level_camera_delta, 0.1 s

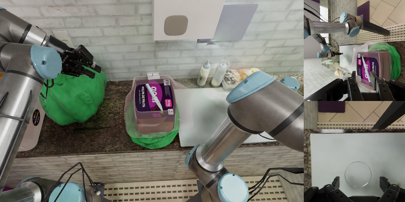R 595 915 500, 0 100 0, -100 0 -5, 88. L -204 467 445, 71 71 3, -71 71 -2, 36. Camera 981, 0 83 56, 100 0 0

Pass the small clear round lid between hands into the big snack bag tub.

R501517501500500500500 L500500500500500500501
